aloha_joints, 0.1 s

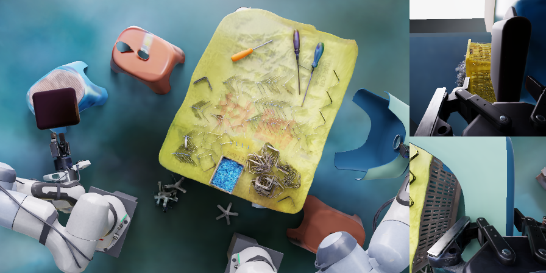R joints -28 33 -9 -97 36 134 117, 618 -664 132, 34 20 -92, 10 -98 -17, 46. L joints 88 81 5 -124 -119 73 109, 211 655 -154, 86 51 0, 0 -1 -100, 88. Camera 410 51 1592, 0 0 -100, 33 -94 0
[1.536, 1.420, 0.093, -2.168, -2.069, 1.269, 1.900, 1.00, -0.488, 0.576, -0.154, -1.693, 0.630, 2.335, 2.038, 0.53]

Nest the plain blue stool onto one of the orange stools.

[1.522, 1.383, 0.068, -2.192, -2.078, 1.291, 1.911, 1.00, -0.466, 0.512, -0.174, -1.710, 0.587, 2.314, 2.051, 0.07]
